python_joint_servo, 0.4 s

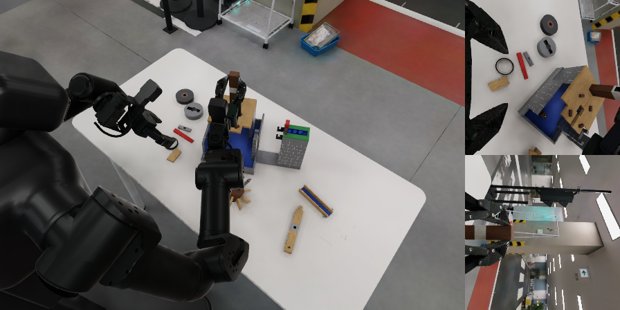R joints -26 -21 45 -90 -26 -7 -12, 612 22 256, 87 48 13, 49 -87 1, 30. L joints -11 32 -20 -128 96 68 73, 396 118 104, 55 -15 -82, -25 -97 0, 95. Camera 17 -490 976, 42 37 -83, 65 -76 -1
right.servo_j([-0.451, -0.362, 0.778, -1.568, -0.458, -0.127, -0.208])
right.gripper.move(0.030)
left.servo_j([-0.189, 0.555, -0.352, -2.235, 1.683, 1.187, 1.280])
left.gripper.move(0.095)

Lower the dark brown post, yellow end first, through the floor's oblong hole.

right.servo_j([-0.445, -0.351, 0.783, -1.527, -0.447, -0.158, -0.200])
right.gripper.move(0.000)
